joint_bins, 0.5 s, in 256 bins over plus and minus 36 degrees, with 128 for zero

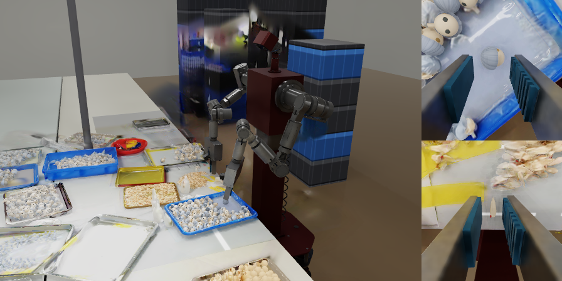R joints 161 -115 6 55 66 -89 -101, 333 13 25, 2 4 -100, 1 -100 -4, 18. L joints -108 -92 104 -120 -11 127 16, 381 332 57, 15 -15 -98, -61 -79 3, 32. Camera 942 1681 839, -32 -88 -34, -94 34 0

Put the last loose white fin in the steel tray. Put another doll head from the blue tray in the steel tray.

124 128 125 126 126 132 127 60 136 129 130 137 131 112 131 112
